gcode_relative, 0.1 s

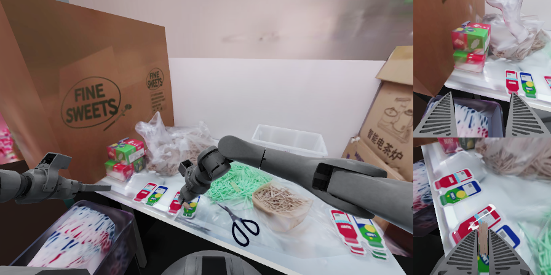R 287 131 24, 37 36 -86, 68 -74 -1, 22. L 251 471 128, 73 -11 -67, -15 -99 0, 118. Base. Camera -241 24 587, 90 2 -44, 2 -100 0

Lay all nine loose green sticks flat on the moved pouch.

T1 G91 G1 X0.5 Y-0.5 Z0.1 A-0.1 B-0.1 C-0.1 S25.3
T2 G91 G1 X0.0 Y0.0 Z0.0 A0.0 B0.0 C0.0 S119.9
